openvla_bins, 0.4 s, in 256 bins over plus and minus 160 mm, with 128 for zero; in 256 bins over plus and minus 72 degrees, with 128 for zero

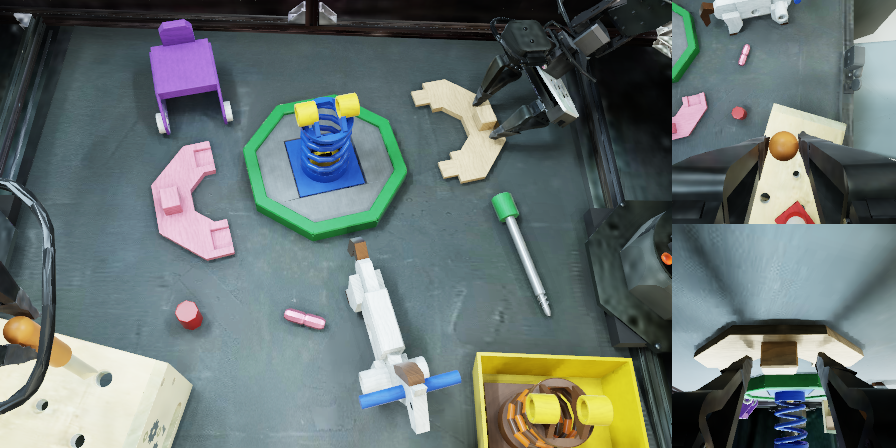R 223 -157 833, -65 48 59, 26 87 -42, 54. L -217 75 391, 46 38 81, 4 90 -44, 19. Camera 699, 5 -44 -90

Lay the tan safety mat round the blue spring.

128 128 128 128 128 128 235 128 131 135 128 128 128 0
